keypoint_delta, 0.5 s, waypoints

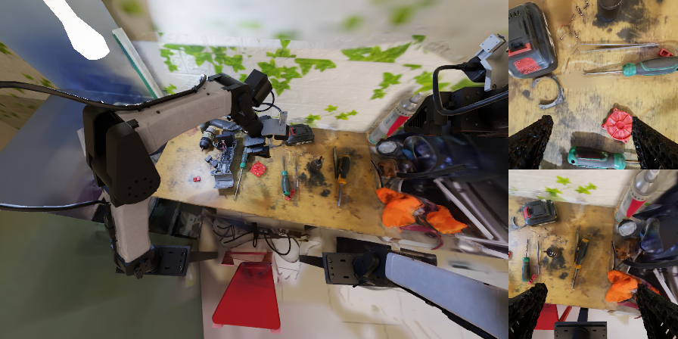R 354 264 224, 2 90 44, 100 1 -7, 94. L 32 463 325, 45 89 -2, -13 5 -99, 81. Camera 561, -3 89 45, 100 3 0

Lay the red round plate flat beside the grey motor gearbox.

R500500500 L493539481448507479462525486
